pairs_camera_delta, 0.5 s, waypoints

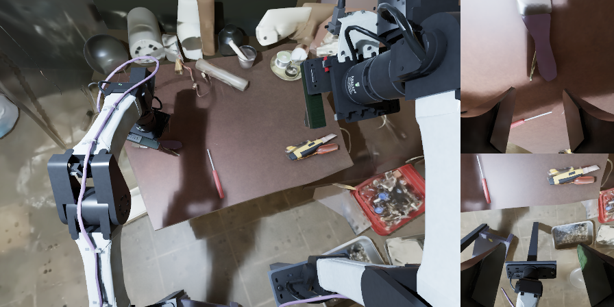R 181 -71 455, -11 -8 99, 98 -20 9, 87. L -214 -47 797, -15 28 95, 29 -91 31, 57. Camera 800, 0 -38 -93

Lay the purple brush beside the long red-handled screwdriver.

R: position x=+0 y=+0 z=+0 | L: position x=-25 y=-5 z=+14 rotation rx=+1.2 ry=-5.6 rz=-7.4 grip=+1
